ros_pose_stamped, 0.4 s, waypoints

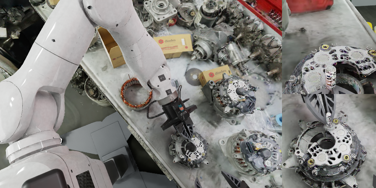R 345 -139 171, 13 63 -76, 98 -20 0, 79. L 371 -6 77, 13 -91 -40, -99 -14 1, 8. Camera 193 39 762, 12 26 -96, 91 -42 0
right_pose: {position: {x: 0.3448, y: -0.1392, z: 0.1711}, orientation: {x: -0.729, y: -0.592, z: -0.265, w: 0.217}}
right_gripper: {position: 0.0793}
left_pose: {position: {x: 0.3712, y: -0.0060, z: 0.0772}, orientation: {x: 0.634, y: -0.546, z: 0.413, w: 0.360}}
left_gripper: {position: 0.0076}

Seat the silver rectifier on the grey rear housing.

right_pose: {position: {x: 0.3451, y: -0.1395, z: 0.1713}, orientation: {x: -0.729, y: -0.592, z: -0.266, w: 0.218}}
right_gripper: {position: 0.0798}
left_pose: {position: {x: 0.3723, y: -0.0054, z: 0.0702}, orientation: {x: 0.634, y: -0.546, z: 0.414, w: 0.359}}
left_gripper: {position: 0.0000}
